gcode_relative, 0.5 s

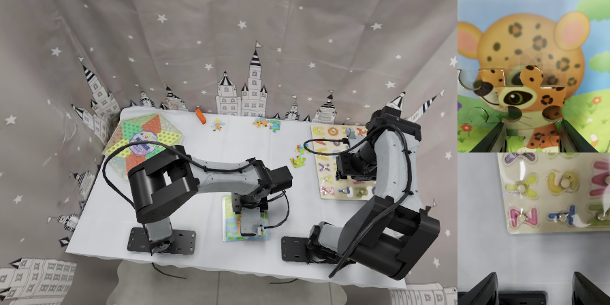R 190 -306 135, 0 0 -100, 0 -100 0, 54. L 113 -22 21, -2 4 -100, -12 99 5, 38. Camera -120 20 827, 47 3 -88, 6 -100 0

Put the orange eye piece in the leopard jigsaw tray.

T1 G91 G1 X0.0 Y0.0 Z0.0 A0.0 B0.0 C0.0 S54.9
T2 G91 G1 X-0.4 Y-0.6 Z0.1 A0.0 B-0.1 C-0.1 S34.7
